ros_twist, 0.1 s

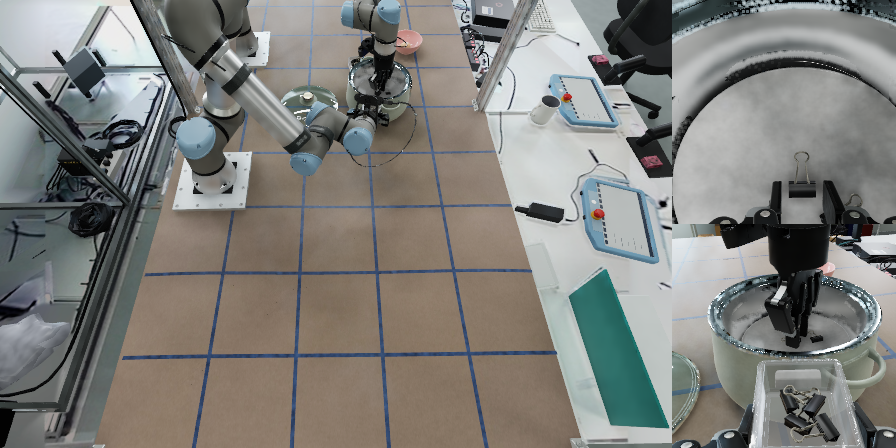R 549 -188 148, 20 87 -46, 97 -22 0, 64. L 601 8 74, 0 0 -100, 65 76 0, 32. Camera 429 -1113 1015, 0 48 -88, 100 0 0

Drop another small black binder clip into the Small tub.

right_twist: {linear: {x: 0.000, y: 0.000, z: 0.000}, angular: {x: 0.00, y: 0.00, z: 0.00}}
right_gripper: {position: 0.024}
left_twist: {linear: {x: 0.000, y: 0.000, z: 0.000}, angular: {x: 0.00, y: 0.01, z: -0.03}}
left_gripper: {position: 0.029}
